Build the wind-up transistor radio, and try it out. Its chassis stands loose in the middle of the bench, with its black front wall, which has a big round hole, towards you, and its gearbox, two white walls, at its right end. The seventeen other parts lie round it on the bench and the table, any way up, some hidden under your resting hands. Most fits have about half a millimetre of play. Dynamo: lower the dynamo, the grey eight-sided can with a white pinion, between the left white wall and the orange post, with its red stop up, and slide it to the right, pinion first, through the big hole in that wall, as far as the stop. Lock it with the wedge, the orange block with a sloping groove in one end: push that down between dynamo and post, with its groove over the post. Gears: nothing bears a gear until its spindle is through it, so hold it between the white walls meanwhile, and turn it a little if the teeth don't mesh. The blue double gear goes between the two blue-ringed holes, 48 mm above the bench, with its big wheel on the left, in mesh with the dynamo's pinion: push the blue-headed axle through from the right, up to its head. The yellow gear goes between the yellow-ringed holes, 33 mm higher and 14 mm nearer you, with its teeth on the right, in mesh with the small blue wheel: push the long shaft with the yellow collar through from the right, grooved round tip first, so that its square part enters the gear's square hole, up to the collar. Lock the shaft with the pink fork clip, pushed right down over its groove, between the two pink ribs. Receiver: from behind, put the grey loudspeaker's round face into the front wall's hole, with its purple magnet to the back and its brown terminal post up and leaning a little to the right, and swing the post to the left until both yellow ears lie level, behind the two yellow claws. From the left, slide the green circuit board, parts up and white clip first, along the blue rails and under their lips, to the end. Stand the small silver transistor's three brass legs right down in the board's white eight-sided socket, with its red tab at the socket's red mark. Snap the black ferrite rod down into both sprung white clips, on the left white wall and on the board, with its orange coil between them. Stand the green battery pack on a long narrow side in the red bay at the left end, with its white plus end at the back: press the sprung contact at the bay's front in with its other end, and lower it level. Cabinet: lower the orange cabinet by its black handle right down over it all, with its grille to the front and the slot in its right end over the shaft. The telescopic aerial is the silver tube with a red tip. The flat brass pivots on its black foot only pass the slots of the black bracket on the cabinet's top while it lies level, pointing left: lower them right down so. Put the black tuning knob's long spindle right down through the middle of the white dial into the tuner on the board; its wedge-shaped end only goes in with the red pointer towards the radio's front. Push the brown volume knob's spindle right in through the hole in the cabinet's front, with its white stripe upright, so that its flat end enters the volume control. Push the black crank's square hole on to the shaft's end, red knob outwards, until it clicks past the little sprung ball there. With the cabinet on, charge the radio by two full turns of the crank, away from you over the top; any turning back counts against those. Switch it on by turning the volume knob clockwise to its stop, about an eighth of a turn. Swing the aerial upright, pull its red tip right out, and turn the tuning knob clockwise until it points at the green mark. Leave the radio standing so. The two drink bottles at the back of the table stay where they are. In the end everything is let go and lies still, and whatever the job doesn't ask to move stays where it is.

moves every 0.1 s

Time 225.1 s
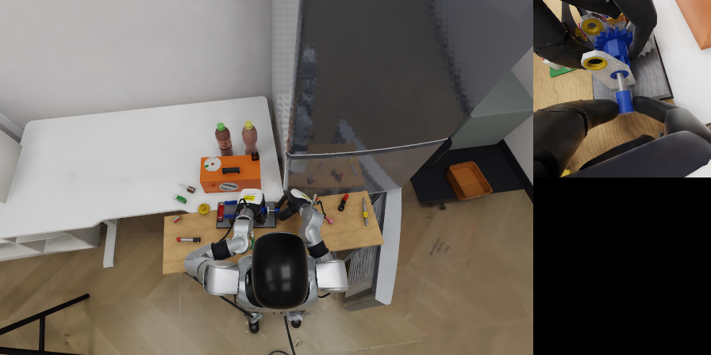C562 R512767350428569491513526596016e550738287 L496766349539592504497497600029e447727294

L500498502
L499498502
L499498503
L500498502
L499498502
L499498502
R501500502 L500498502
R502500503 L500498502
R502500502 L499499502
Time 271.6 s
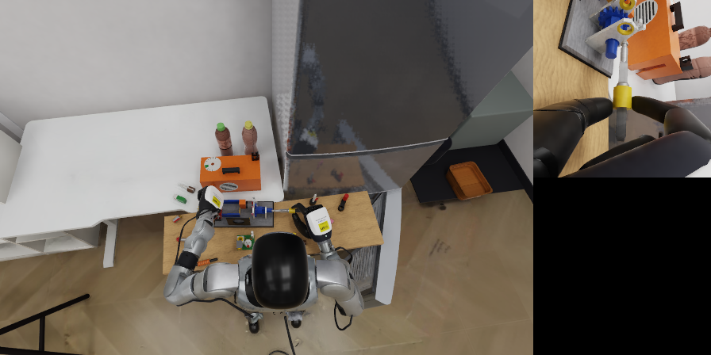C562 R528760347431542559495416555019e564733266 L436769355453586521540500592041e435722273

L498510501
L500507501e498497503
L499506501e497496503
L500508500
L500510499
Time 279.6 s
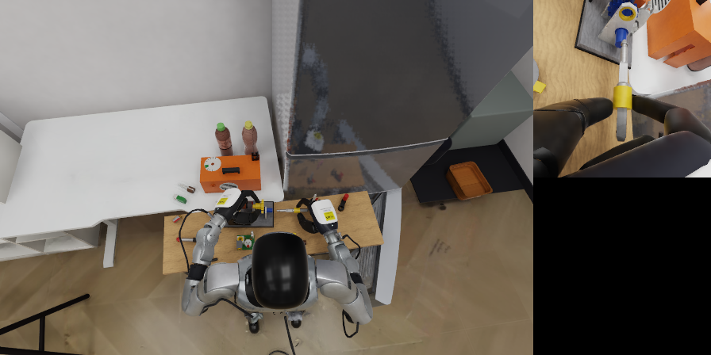C562 R534760347432562539495443582019e569729261 L491747346586550510498482598021e446730266

R529494508487503501490
R527494508484502500490
R524494508482502500490
R517494507482503500490
R507495506485503500490
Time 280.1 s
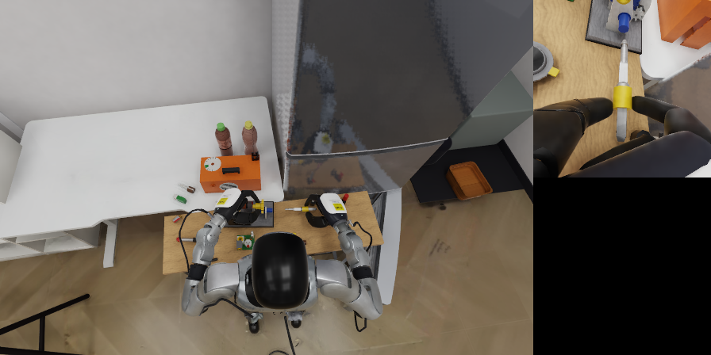C562 R540759348432570521496467594019e575725264 L491747346586550510498482598021e446730266

R503496505487503499490
R499497504489502499490
R497498503489502499490
R494499502490502499490
R493499502491502499490
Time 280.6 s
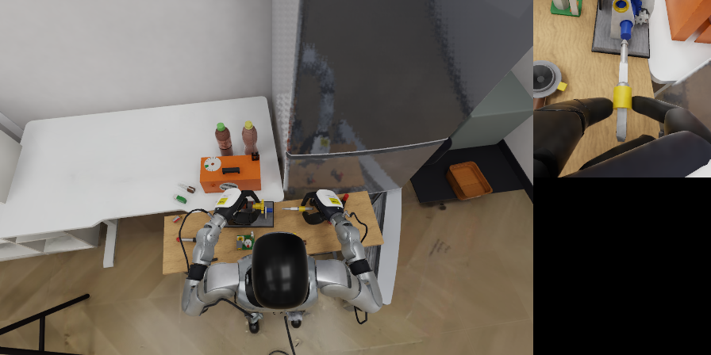C562 R537759349431572509497485599019e575726269 L491747346586550510498482598021e446730266

R492499502492502498490
R492499503493502498490
R491499503494502498490
R493499504494502498490
R493499504494502498490
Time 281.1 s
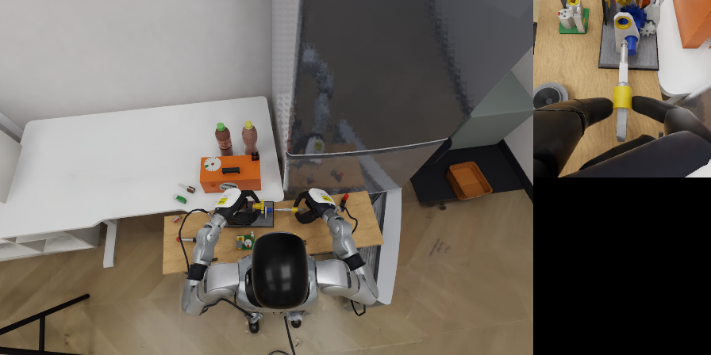C562 R530758348430572501497496600019e574728274 L491747346586550510498482598021e446730266

R495499504495502498490
R499499504497502497490
R501499505498502497490
R500498506498502498490
R500498505498502499490
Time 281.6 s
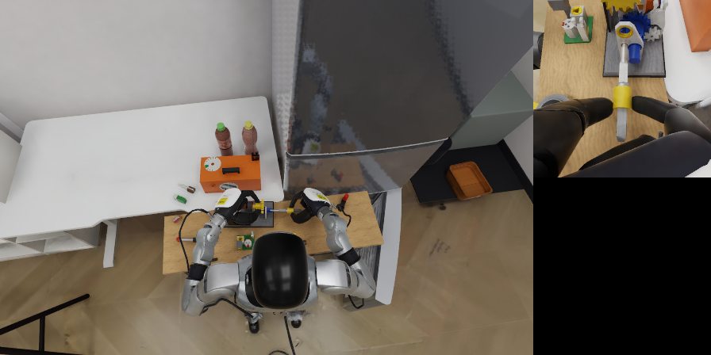C562 R526759347430572495497504600019e573729279 L491747346586550510498482598021e446730266

R501499503
R501500501500501499490
R503498503
R505498505
R506498506
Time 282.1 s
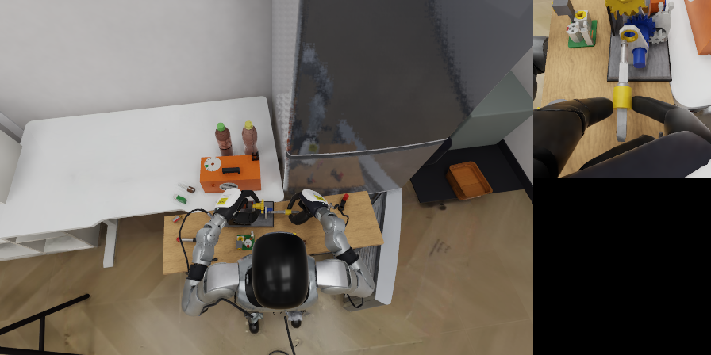C562 R524759346430571492497507600019e573729279 L491747346586550510498482598021e446730266

R506498506502501498490
R506498506502501498490
R507497506502501498490
R507498506502501498490
R506498505
R504499504
R502499502
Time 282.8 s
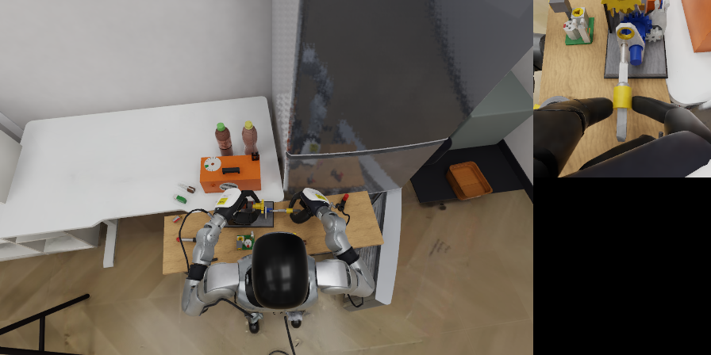C562 R525759347431572494497506600019e573729280 L491747346586550510498482598021e446730266

hold
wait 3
L500498500499500500490
L500496501497500500490
L500496501495500500490
L500497502493500501490
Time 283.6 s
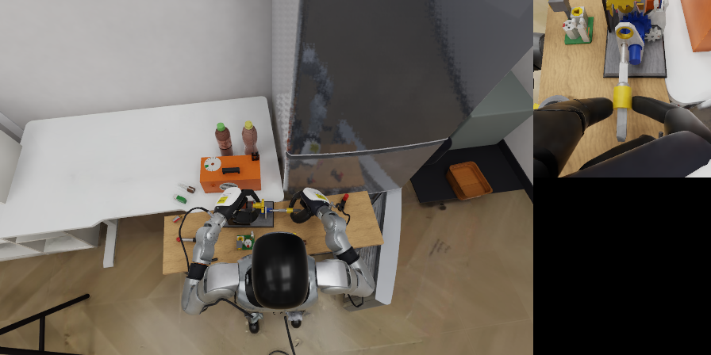C562 R525759347431572494497506600019e573729280 L491745346586550508499486599021e446730267

L500502500492501501490
L501505499491501500490
L501505498493501500490
L501504499496500500490
L500503499
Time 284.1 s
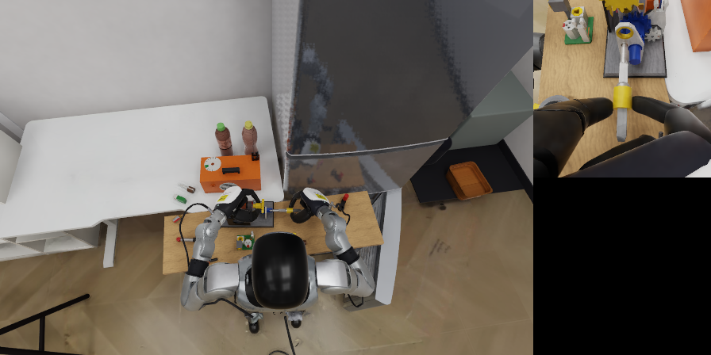C562 R525759347431572494497506600019e573729280 L491746346587550504499494600021e445730269

hold
hold
L501504500
L501507500500499500490
L500509501
L499508501
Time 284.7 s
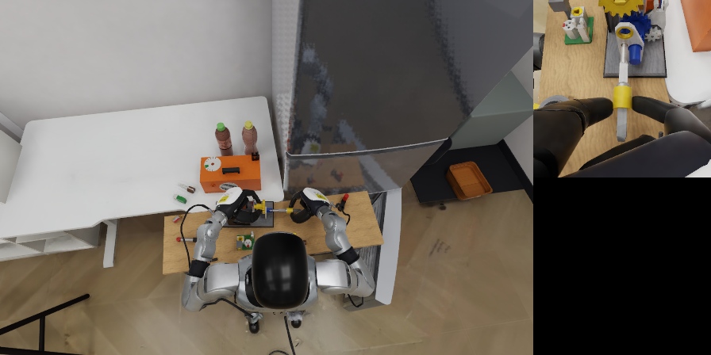C562 R525759347431572494497506600019e573729280 L492747346587549504499494600021e446731269

L498509501
L498510501
L498510501
L499507500
L499504500
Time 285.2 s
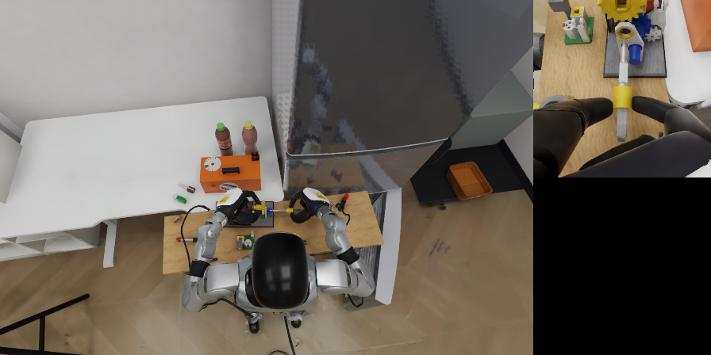C562 R525759347431572494497506600019e573729280 L492750346587549504498494600021e446731269

L499503500
L499503500
L499503500
L499502500
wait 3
L501503500
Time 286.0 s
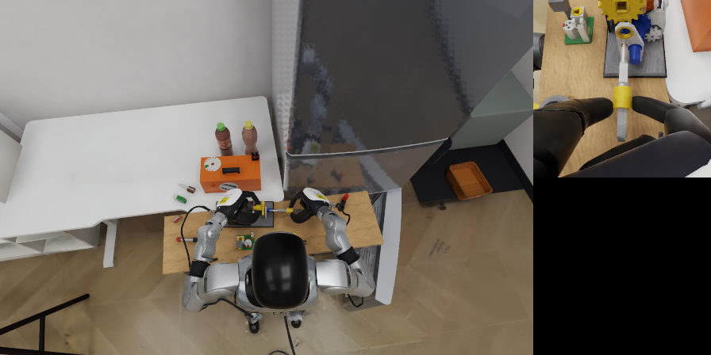C562 R525759347431572494497506600019e573729280 L492751346587550504498494600021e446731269

L501506500
L501506500
L501506500
L501507500
L502506500
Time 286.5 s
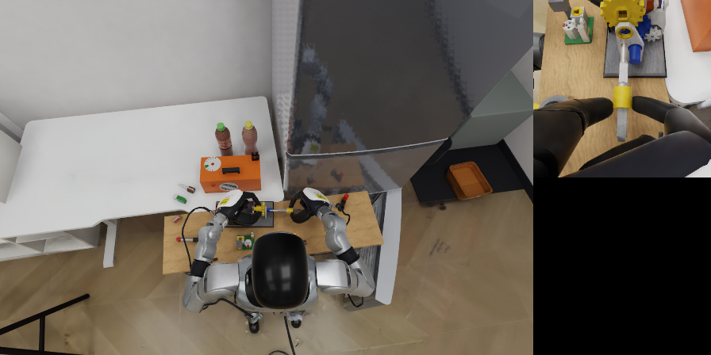C562 R525759347431572494497506600019e573729280 L492753346586550505498494600021e447731268

L501506500
L501507500
L501506500
L501506500
L501506501
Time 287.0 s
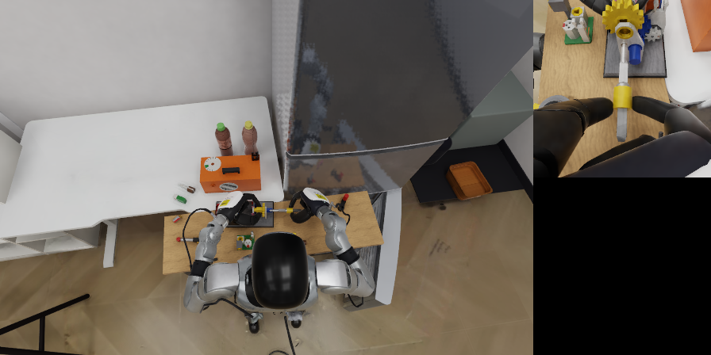C562 R525759347431572494497506600019e573729280 L492756346586550505498495600021e447732269

L501505501
L501505501
L501505502
L501503502
hold
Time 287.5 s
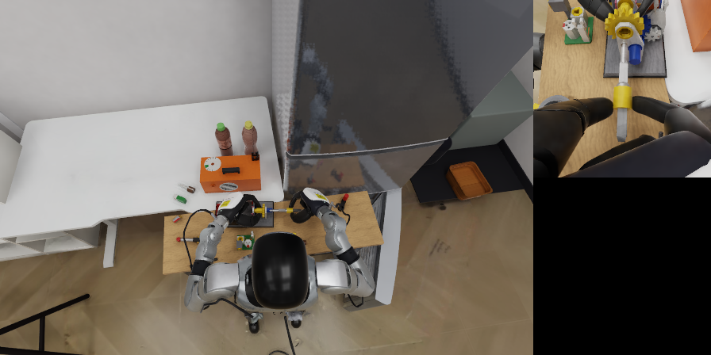C562 R525759347431572494497506600019e573729280 L492759346586550505498495600021e447732269

hold
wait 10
R497500500501500500490
R494500500502500500490
R493500500503500499490
R494500499
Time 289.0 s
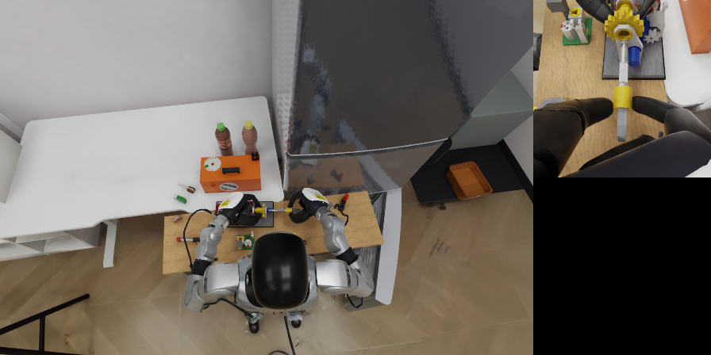C562 R524759347431572495498504600019e572730279 L492759347586550505498494600021e447732269

R496499499
R497499500
R498500500
R498500500
hold
hold
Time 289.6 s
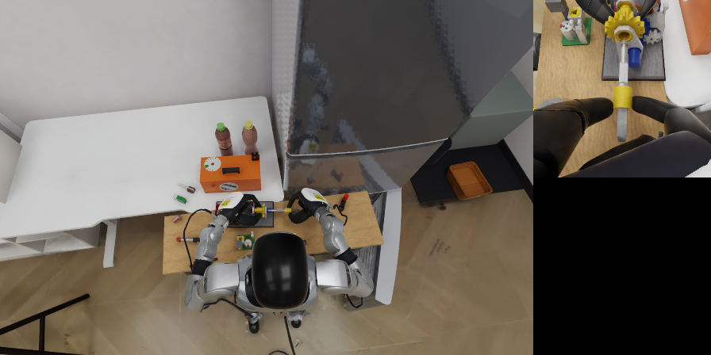C562 R524759347431573496498503600019e572730279 L492759347586550505498494600021e447732269

hold
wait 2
R499499500
R498500500502500500490
R496500500
R496500500
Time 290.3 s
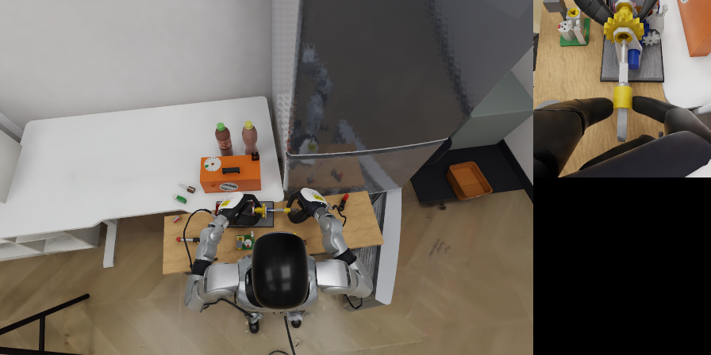C562 R523759347431573497498502600019e572730279 L492759347586550505498494600021e447732269

R496500499
R497500499
R497500500
R496500500
R495500500
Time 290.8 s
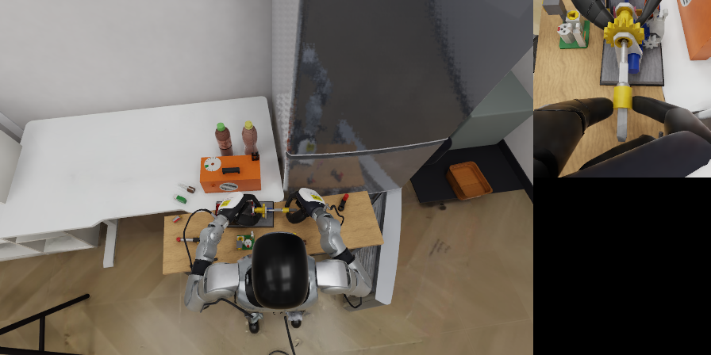C562 R521759347431573497497501600019e571731280 L492759347586550505498494600021e447732269

R495500499
R494500499
R493501499
R495501499
R498501499
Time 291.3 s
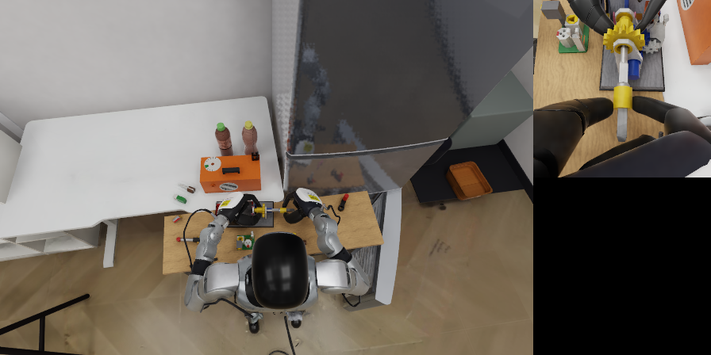C562 R519759347431573497498501600019e570732281 L492759347586550505498494600021e447732269

hold
hold
R497500499
R494500499
R494500499
R494501499
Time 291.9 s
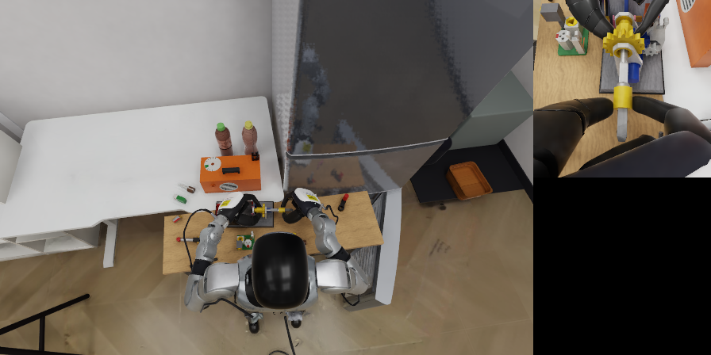C562 R518759347431573497498501600019e569732282 L492759347586550505498494600021e447732269

R493501499
R493501499
R494500499
R493500499
R494500499
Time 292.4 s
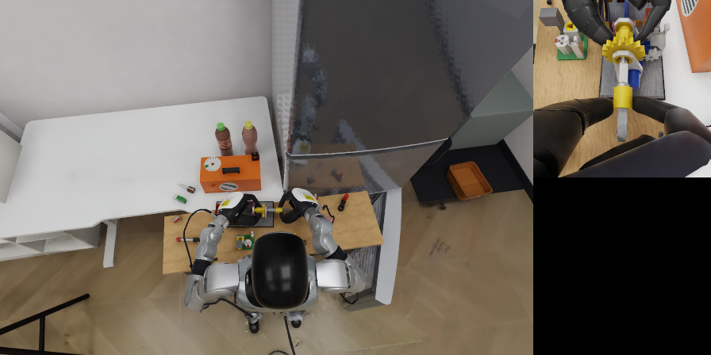C562 R515759347431573497498501600019e567733283 L492759347586550505498494600021e447732269

R494501499
R494501499
R495501500
R498501500
hold
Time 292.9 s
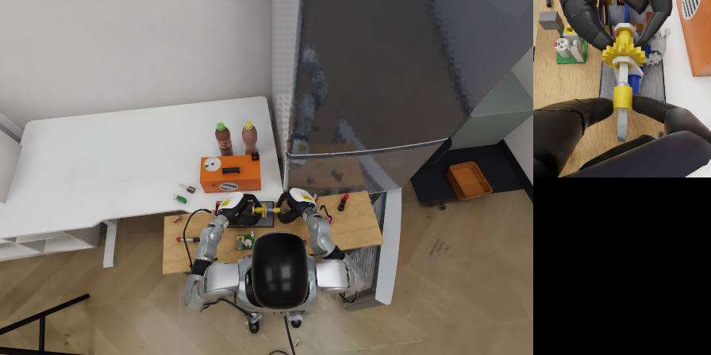C562 R513759347431573497497501600019e566733284 L492759347586550505498494600021e447732269

hold
R497501499
R494501500
R495501500
R495502499
R494501499
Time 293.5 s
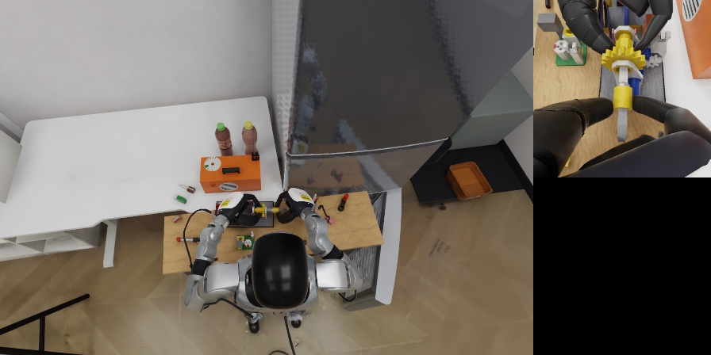C562 R512759347432573497498501600019e566734285 L492759347586550505498494600021e447732269

R495501500
R500500500
R500500500
hold
hold
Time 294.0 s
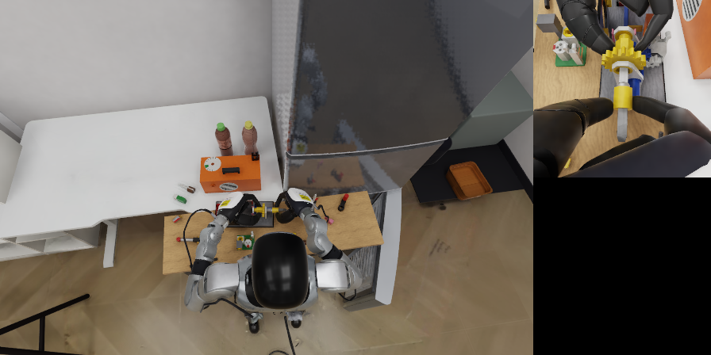C562 R511759347432573497498502600019e565734285 L492759347586550505498494600021e447732269

hold
R501501500496500500490
R502501500492500501490
R501502499493500501490
R500501499496500501490
R499500499503500500490
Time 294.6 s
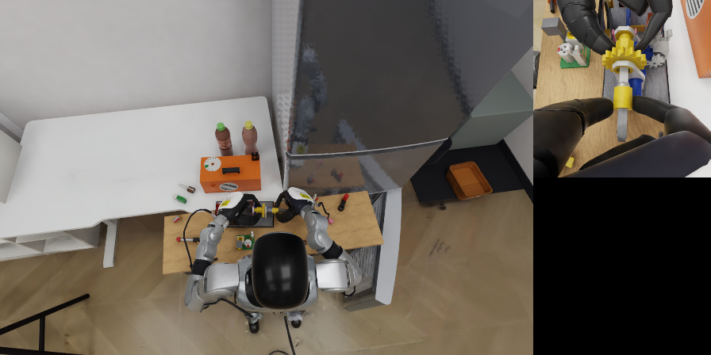C562 R512759347431572493497508600019e565733287 L492759347586550505498494600021e447732269

R499499499507500500490
R498498499511500500490
R497497500512499499490
R497498500508499499490
R497498501504499500490
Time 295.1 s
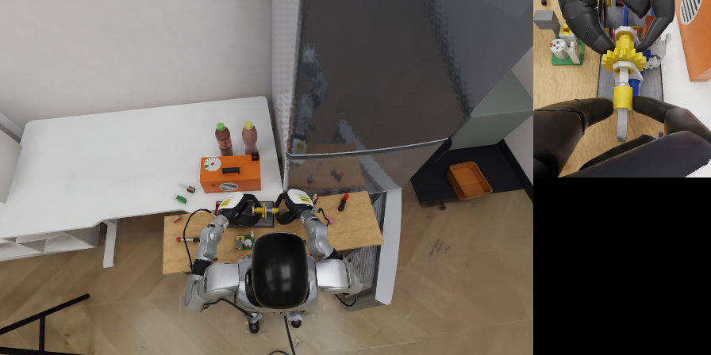C562 R511759347431573501497496600019e565734282 L492759347586550504498495600021e447732269

R498500501498500500490
R499500501493500500490
R500502500489500500490
R500503499488501500490
R500502499492501500490
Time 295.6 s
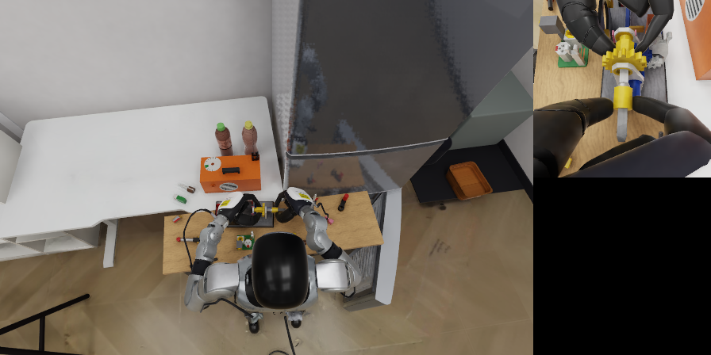C562 R511759348432573493497506600019e565734287 L492759347586550505498494600021e447732269

R500502498495501500490
R499501498502501500490
R499500499507501500490
R498499499511500500490
R497498500512499500490
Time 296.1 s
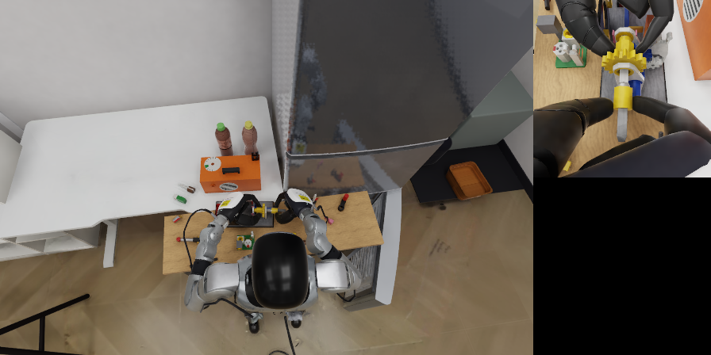C562 R511759347431573499498500600019e565734285 L492759347586550504498495600021e447732269

R497498501508499500490
R498498501504499500490
R499500501498500500490
R499500501494500500490
R500501500494500500490
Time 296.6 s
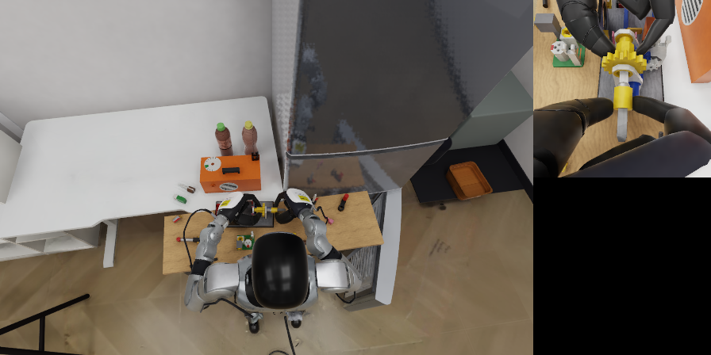C562 R510759347432573499497499600019e565734284 L492759347586550505498494600021e447732269

R501501499496500500490
hold
hold
hold
hold
L500500499500499500516
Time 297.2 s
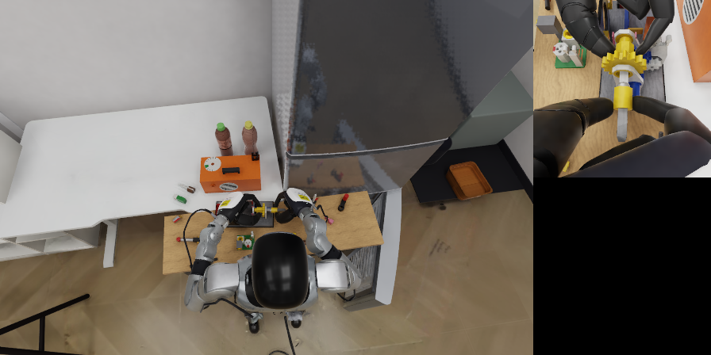C562 R510759347431573497497501600019e565734285 L492759347586550505498494600021e447732269

L500500500500499500516
L500500500500499500514
L499500501500499501505
L497501502
L497501502
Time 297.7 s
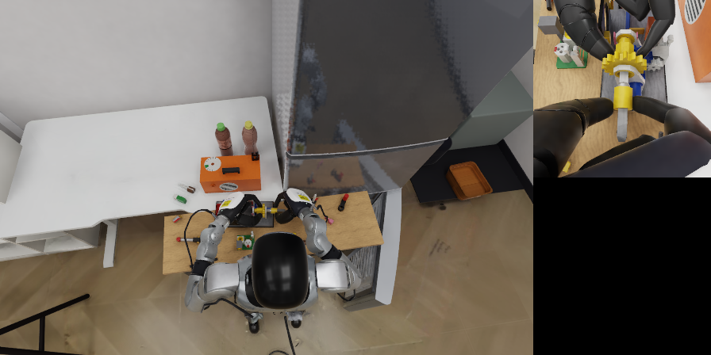C562 R510759347431573496497502600019e565734285 L493758346587550504498494600024e448732269

L497501502
L497501501
L498501501
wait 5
R498500500
R496500500
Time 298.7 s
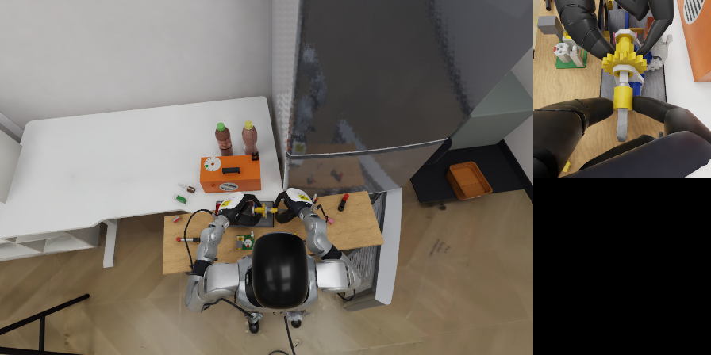C562 R510759347431573497497502600019e564734285 L492759347586550505497494600024e448732269

R495501500
R494501499
R494501499
R493501499
R495500500
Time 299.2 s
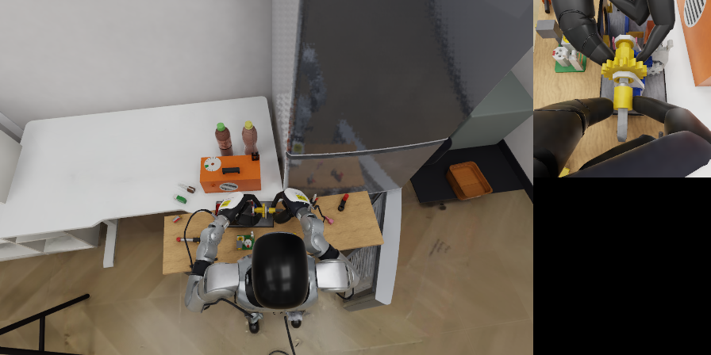C562 R508759347431573497497502600019e563735286 L492759347586550505497494600024e448732269

R496500500500500499490
R498501500
R498501500
R498501500500499500490
R498502500
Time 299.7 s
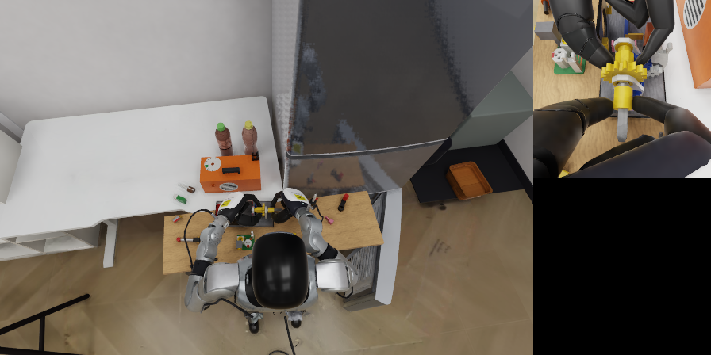C562 R507759347432573497497501600019e562735287 L492759347586550505497494600024e448732269

R497502499499500501490
R497501498
R498501498
R500500500
hold
hold
